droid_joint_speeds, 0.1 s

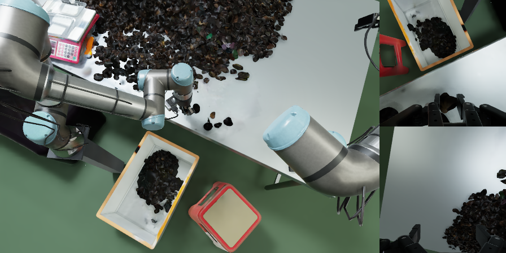R joints 45 -126 111 -95 -70 -42, 375 -616 422, 47 2 -88, -2 100 1, 88. L joints 5 -70 109 -129 -90 -36, 182 19 65, 0 0 -100, 75 66 0, 31. Camera -234 -26 1009, 33 1 -94, 7 -100 1

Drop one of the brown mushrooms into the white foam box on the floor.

[0.00, 0.00, 0.00, 0.00, 0.00, 0.00, 0.00, 0.00, 0.00, 0.00, 0.00, 0.00, 0.00, 0.64]
